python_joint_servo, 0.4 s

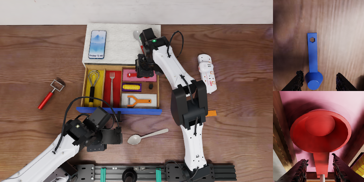R joints 19 135 116 -65 -20 106, 438 -41 67, -2 35 -94, -100 -7 0, 30. L joints -40 70 40 -57 9 49, 135 113 72, -2 -15 -99, -100 -3 3, 38. Camera 75 -21 866, 32 -1 -95, -1 -100 1
right.servo_j([0.338, 2.353, 2.030, -1.134, -0.352, 1.846])
right.gripper.move(0.030)
left.servo_j([-0.699, 1.217, 0.702, -0.987, 0.157, 0.850])
left.gripper.move(0.038)

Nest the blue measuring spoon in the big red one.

right.servo_j([0.337, 2.345, 2.185, -1.243, -0.352, 1.845])
right.gripper.move(0.031)
left.servo_j([-0.762, 1.274, 0.763, -0.950, 0.145, 0.755])
